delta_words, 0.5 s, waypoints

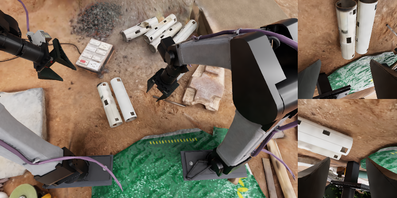R 27 537 232, -30 95 -10, 72 16 -67, 56. L -327 452 290, 42 89 17, 82 -45 35, 78. Camera 661, 1 93 36, 100 -1 0

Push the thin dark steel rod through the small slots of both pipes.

R right 75 up 2 near 11 tipnear 5 cw 37 tipright 4 close 8 L right 0 open 1
